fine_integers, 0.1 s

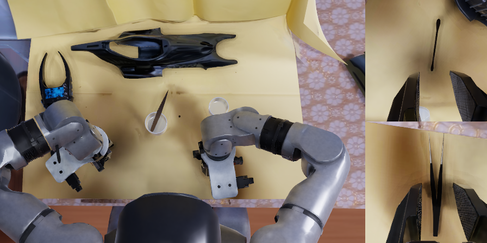R 144 -80 16, -35 -5 -93, -15 99 1, 31. L 182 163 56, 0 0 -100, 79 61 0, 29. Camera 101 -8 970, 15 0 -99, 1 -100 0
14386,-8046,1621,2122,-27695,301,3072,18247,16293,5646,-13774,-28185,31,2936

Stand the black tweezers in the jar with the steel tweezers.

14284,-8123,993,2133,-27673,318,2561,18230,16300,5647,-13772,-28179,33,2964
